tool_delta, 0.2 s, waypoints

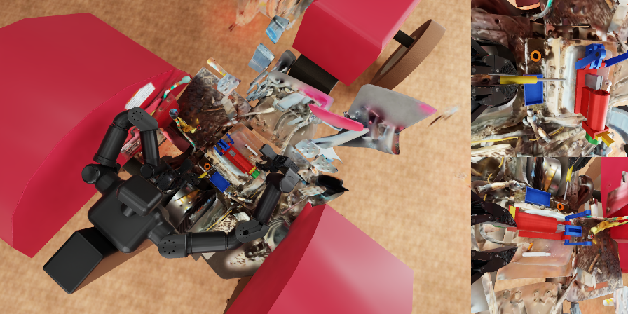R 134 1324 179, -41 89 19, 61 12 79, 37. L -210 1397 93, 46 88 10, 63 -25 -73, 16. Camera 1586, 0 99 15, 100 0 0

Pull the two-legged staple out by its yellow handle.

R479484487495518499501 L500500500500500500484
